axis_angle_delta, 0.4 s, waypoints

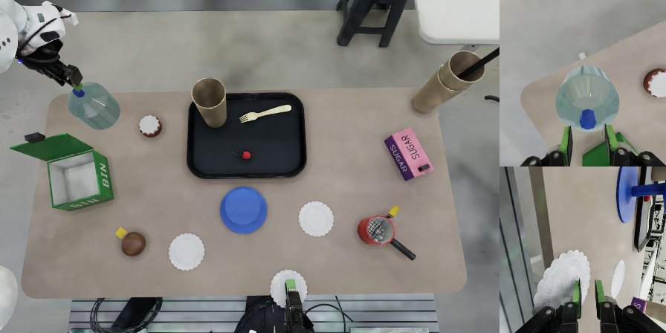R 212 -114 23, 84 2 -55, 55 0 84, 20. L 717 445 174, -1 1 -100, -36 -93 0, 42. Camera 314 -17 875, 25 1 -97, -1 -100 -1

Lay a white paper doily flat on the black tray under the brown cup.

right position: -0.3 -0.2 1.5; rotation: -0.50 0.83 -0.25 0.8; gripper: 2.0
left position: 0.0 0.0 0.0; gripper: 4.2
